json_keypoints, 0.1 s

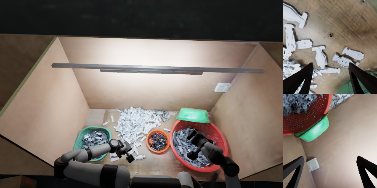R 277 -264 418, 77 1 -64, 33 85 41, 89. L 274 177 95, -1 2 -100, -63 78 2, 60. Camera -91 66 1234, 63 -1 -77, 1 -100 2
{"right": {"points": [185.4, -264.8, 495.1, 259.3, -310.0, 395.8, 295.3, -217.2, 440.1]}, "left": {"points": [275.7, 174.5, 215.3, 249.0, 207.7, 96.2, 299.1, 145.4, 94.4]}}

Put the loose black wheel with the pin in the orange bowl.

{"left": {"points": [274.0, 172.0, 210.7, 255.5, 205.7, 91.1, 291.6, 141.1, 90.3]}}
